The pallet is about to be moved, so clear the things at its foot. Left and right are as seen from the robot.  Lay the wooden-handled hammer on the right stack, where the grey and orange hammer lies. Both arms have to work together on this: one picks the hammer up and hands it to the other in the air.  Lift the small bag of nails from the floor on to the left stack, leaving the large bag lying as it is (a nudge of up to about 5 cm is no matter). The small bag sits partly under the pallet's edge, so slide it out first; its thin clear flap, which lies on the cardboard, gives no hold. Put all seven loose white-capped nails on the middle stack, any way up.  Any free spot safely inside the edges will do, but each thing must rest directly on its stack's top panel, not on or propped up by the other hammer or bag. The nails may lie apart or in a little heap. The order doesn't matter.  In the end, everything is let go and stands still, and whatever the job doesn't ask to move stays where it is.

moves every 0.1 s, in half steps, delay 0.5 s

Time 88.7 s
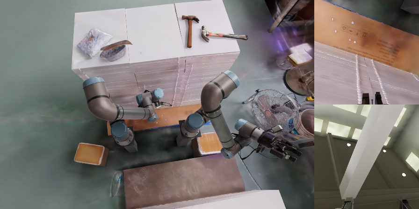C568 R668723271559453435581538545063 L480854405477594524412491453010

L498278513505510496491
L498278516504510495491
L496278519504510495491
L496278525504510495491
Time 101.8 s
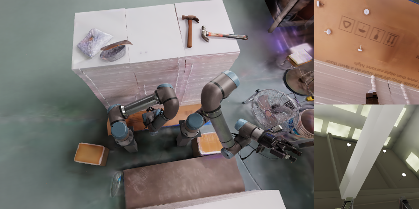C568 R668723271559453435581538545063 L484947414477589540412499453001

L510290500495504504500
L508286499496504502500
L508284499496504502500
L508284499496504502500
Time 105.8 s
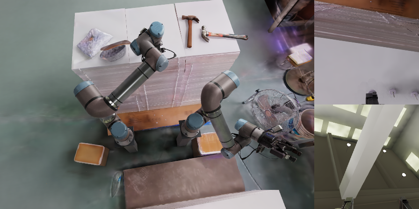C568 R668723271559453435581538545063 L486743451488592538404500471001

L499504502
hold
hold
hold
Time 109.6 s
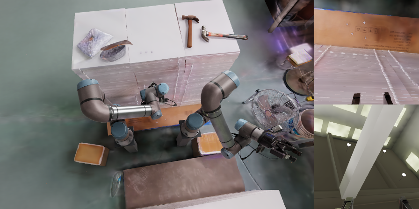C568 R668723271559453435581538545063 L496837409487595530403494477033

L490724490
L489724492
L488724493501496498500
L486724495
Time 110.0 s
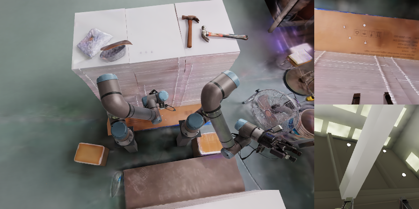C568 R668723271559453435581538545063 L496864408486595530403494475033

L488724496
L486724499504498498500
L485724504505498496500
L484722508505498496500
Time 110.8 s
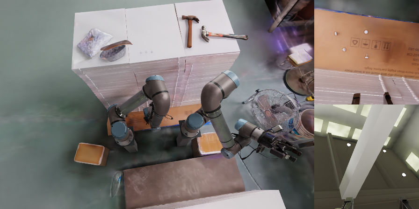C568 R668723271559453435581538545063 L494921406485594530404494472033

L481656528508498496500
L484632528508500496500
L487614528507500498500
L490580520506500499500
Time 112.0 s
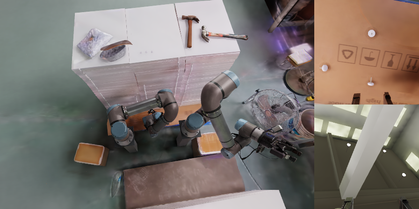C568 R668723271559453435581538545063 L490975413488592537405499470033

hold
L498512506
L497524510
L494542518
L493556522
L492562524
L491564526
L493558522
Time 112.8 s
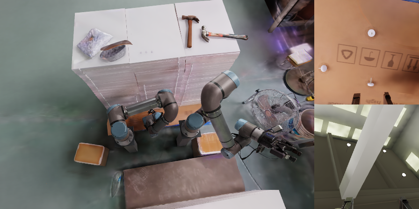C568 R668723271559453435581538545063 L490976413488592537405500470033

L493552520
L495542516
L496534512
L497524508
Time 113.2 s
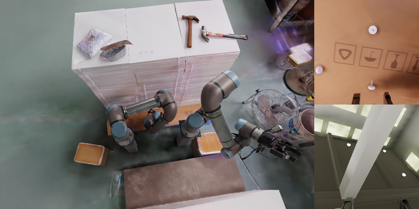C568 R668723271559453435581538545063 L489980415488592537405500470033

L496514505
L498508503500500500468
L497504500500500500468
L500502500500500500468
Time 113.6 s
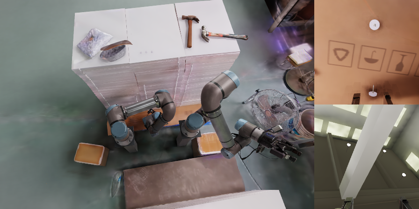C568 R668723271559453435581538545063 L488988418488592537405500470033

hold
L500500500500500500480
L500500500500500500491
L501486496500500500491
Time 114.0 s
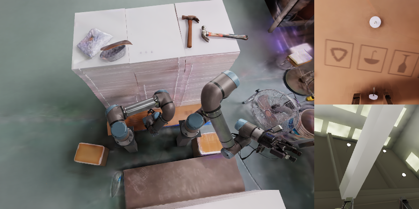C568 R668723271559453435581538545063 L488990419488592537405500470033

L503470492502500501491
L504448488
L510426487506500502491
L511406486506498502491
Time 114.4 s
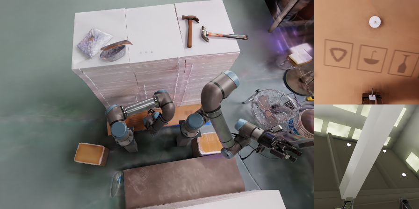C568 R668723271559453435581538545063 L488990419488592537405500470010

L512388484508498503491
L513372482506498505491
L512360481506498505491
L513358482504498505491
L512360484
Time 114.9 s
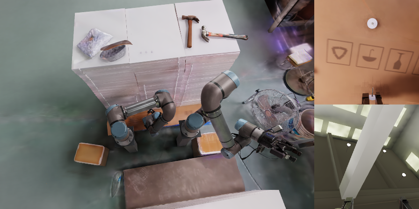C568 R668723271559453435581538545063 L488985418487592538405499470010

L511370486502500504491
L508380489
L506412492
L505442496
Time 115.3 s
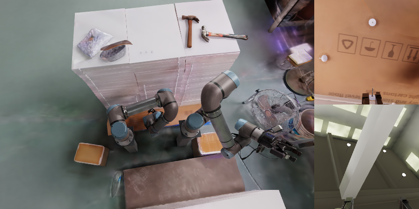C568 R668723271559453435581538545063 L489973416486590540405499469010

L504466498
L503482500
L501490498
L501494498
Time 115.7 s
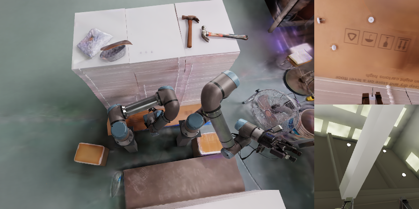C568 R668723271559453435581538545063 L490955414484590541405497469010

L501496498
hold
hold
hold
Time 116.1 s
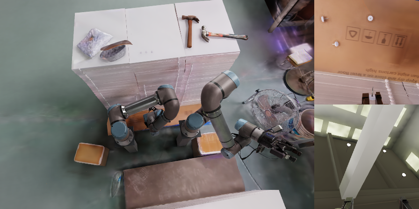C568 R668723271559453435581538545063 L491950414483590541405497469010

hold
hold
L502470501
L506436502
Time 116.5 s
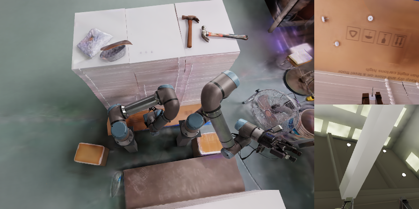C568 R668723271559453435581538545063 L491949414483590541405497469010

L509392502499498502491
L512360501
L513330500498498503491
L514310498
L514296498496500502491
L514288498
L513284500496502502491
L511282498
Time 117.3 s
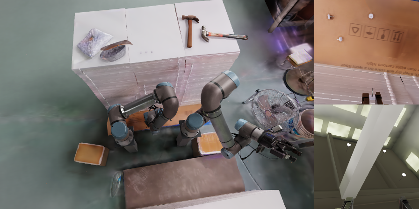C568 R668723271559453435581538545063 L492938414483590541405496468010

L510282497
L508282499
L507282498
L508282496497502500491
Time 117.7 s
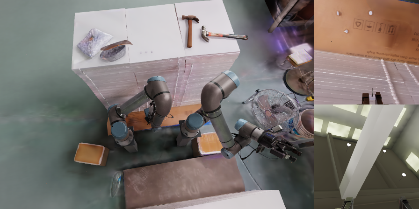C568 R668723271559453435581538545063 L494915414482590540405495468010

L510280497
L510280497
L510278497
L507278498498502499491
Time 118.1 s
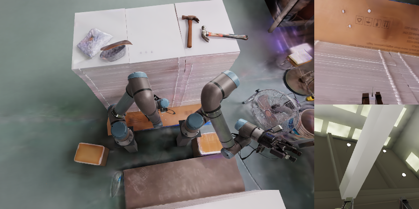C568 R668723271559453435581538545063 L496888414482590539405494469010

L507278498
L505278496500504497491
L504278498
L504278498500504497491
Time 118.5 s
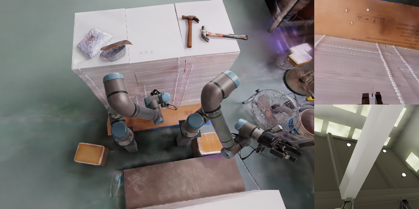C568 R668723271559453435581538545063 L497862414482590539405494469010

L503278500
L503278500500504497491
L500278503501504496491
L501278506
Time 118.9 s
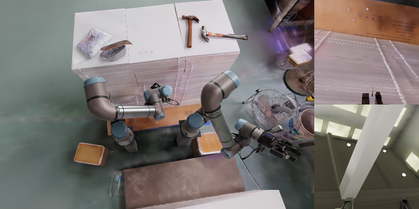C568 R668723271559453435581538545063 L499836414482591538405494470010

L500278510501504496491
L499278514
L496280522501502496491
L495282529
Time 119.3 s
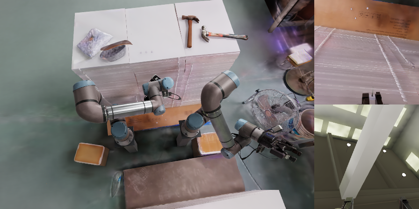C568 R668723271559453435581538545063 L499809414484591539404495472010

L492288547501502496491
L491292561
L487316593501500496491
L484338621
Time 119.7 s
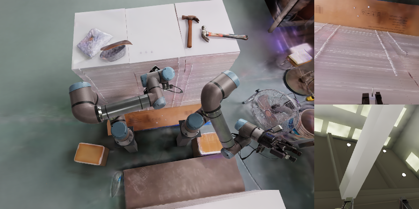C568 R668723271559453435581538545063 L500783415486591539404497473010

L480382646500498497491
L478418659500496497491
L479460657497496498491
L479490650497494498491
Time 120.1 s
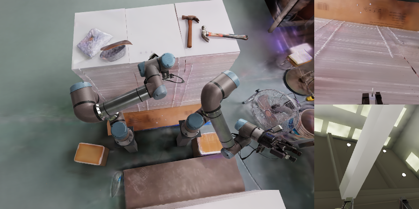C568 R668723271559453435581538545063 L499757420488591540404498474010

L485522619497494498491
L487546590496494499491
L492556557
L496558535
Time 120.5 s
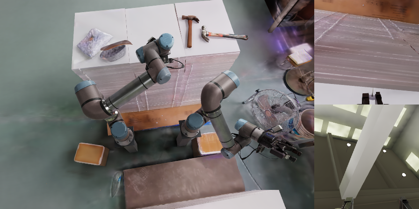C568 R668723271559453435581538545063 L497741436489591540404500473010

L498548519
L500532510
L499520504
L500512503
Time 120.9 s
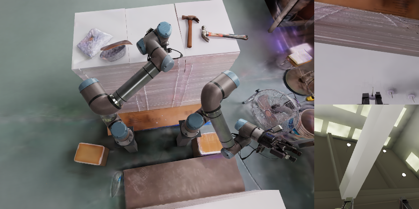C568 R668723271559453435581538545063 L495742451488592538404500471010

L499506502
L499504502
hold
hold
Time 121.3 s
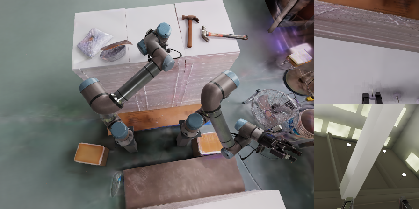C568 R668723271559453435581538545063 L495747453488592537405500470010

hold
hold
L500500500500500500514
L500500500500500500514
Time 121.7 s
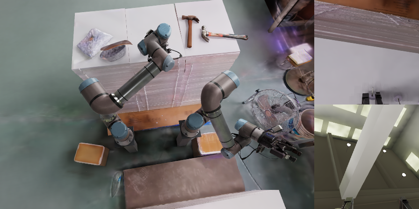C568 R668723271559453435581538545063 L495748454488592537405500470010

L500500500500500500514
L500500500500500500514
L504472495500500500508
L504444491
L509434452500508500500
L515436414498516499500
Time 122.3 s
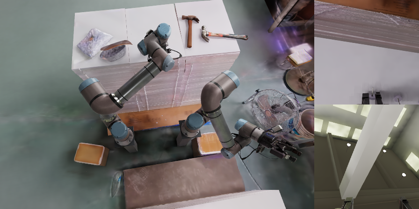C568 R668723271559453435581538545063 L495749454488592537405500470013

L519464369496520499500
L523490334494524498500
L522542326493522500500
L522586326492520501500
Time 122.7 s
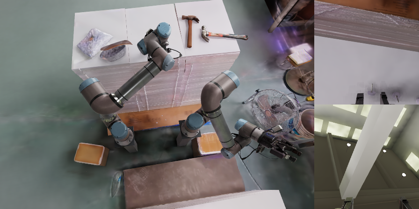C568 R668723271559453435581538545063 L495746453488592537405500470024

L516630349490518503500
L515662371489514502500
L510686397489512502500
L507702415488510503500
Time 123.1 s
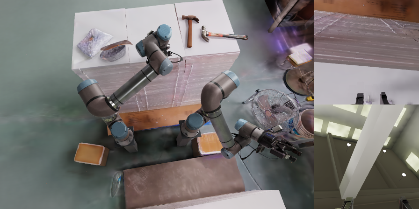C568 R668723271559453435581538545063 L497741440491593537403500477024

L505710431488508503509
L503716442489508504509
L501718453489506502509
L500720460489506502509
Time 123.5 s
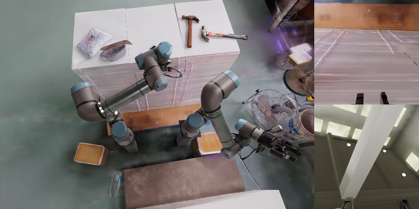C568 R668723271559453435581538545063 L500755421493594533401498485024

L499722464489506502500
L499722469489506502500
L498724473488506503500
L497724475488506503500
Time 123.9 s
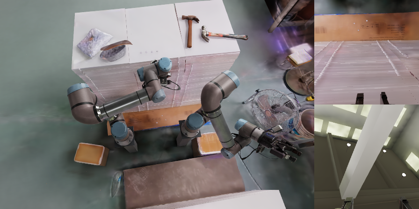C568 R668723271559453435581538545063 L501776413493595529401496488024

L495724476489504502500
L494724478489504502500
L491724478489504502500
L491724478489504502500
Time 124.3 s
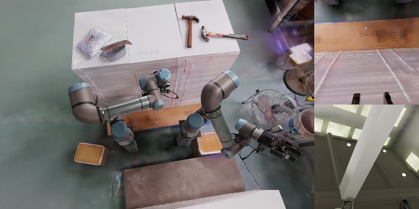C568 R668723271559453435581538545063 L501806408493597525401495491033

L490724480489504502500
L490722480489504502500
L489722482490504500500
L489722482490504500500
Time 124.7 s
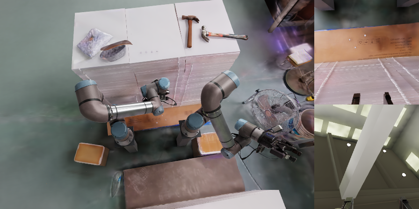C568 R668723271559453435581538545063 L501833406492598520400494493033

L487722480490504500500
L487722480488504499500
L486724479490504497500
L484724481490504497500
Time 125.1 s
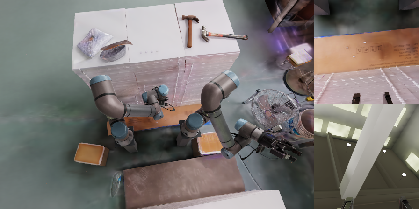C568 R668723271559453435581538545063 L500860403492598516400493495033

L484724481491504498500
L486724482492506497500
L488724483492506497500
L488724483491506496500
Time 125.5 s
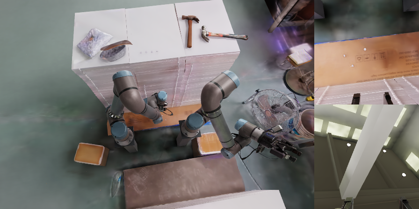C568 R668723271559453435581538545063 L500887401493599511400493497033

L489722484492504494500
L488720486492504494500
L490710487492504494500
L490698490494504495500
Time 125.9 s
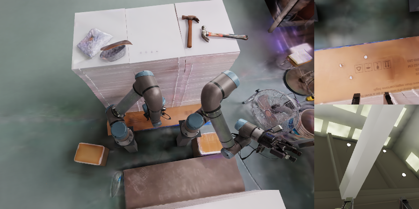C568 R668723271559453435581538545063 L498914399494600508400494499033

L492678491494504495500
L493662492495504494500
L494638495496504495500
L495620496496502495500
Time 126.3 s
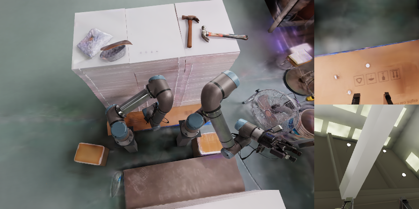C568 R668723271559453435581538545063 L497937398496600505400496502033

L497584498
L498554499
L500530500
L500514500
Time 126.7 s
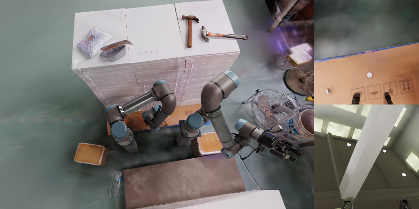C568 R668723271559453435581538545063 L496960396498600502400498503033

L500506500
hold
hold
L502494501
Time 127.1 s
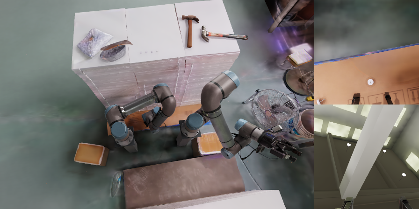C568 R668723271559453435581538545063 L496974396500600500400500504033

L502494501
L500494500
L502496501
hold
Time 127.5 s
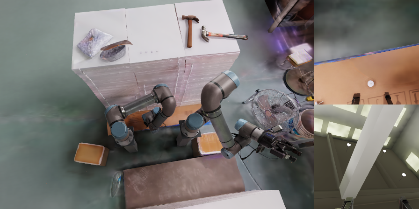C568 R668723271559453435581538545063 L496976396500600500400500504033

hold
hold
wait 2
L501518498
L501536498
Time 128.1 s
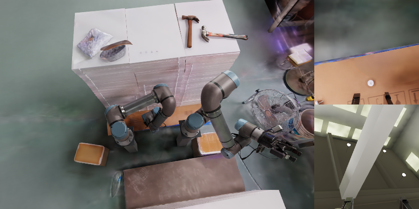C568 R668723271559453435581538545063 L496975396500600500400500504033

L500558497
L498574496
L500576497
L500572497
L498560499
L498550499
L497534498499502502468
L497522498499502502468
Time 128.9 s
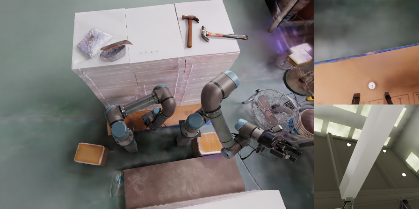C568 R668723271559453435581538545063 L496981396500600500400500504033

L497514498499502502468
L497508498
L497506498500500500480
L497504498500500500495
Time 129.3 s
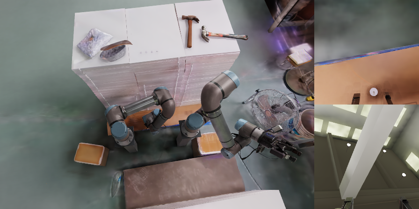C568 R668723271559453435581538545063 L496987396500600500400500504033

L498486499
L500468500
L502442501503500502500
L506420502
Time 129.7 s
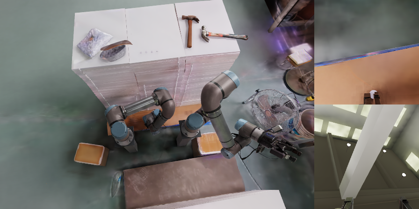C568 R668723271559453435581538545063 L496990396500600500400500505003

L508396503505500504500
L508380503504500505500
L508362503505500506500
L509350504505500506500
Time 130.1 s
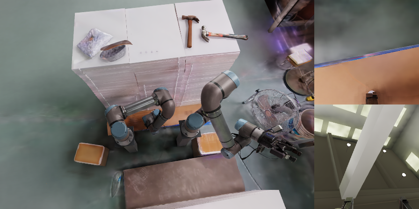C568 R668723271559453435581538545063 L496989396499600500400499505001

L508348506505500506500
L508350506505500504500
L508362506
L508372506503500502500
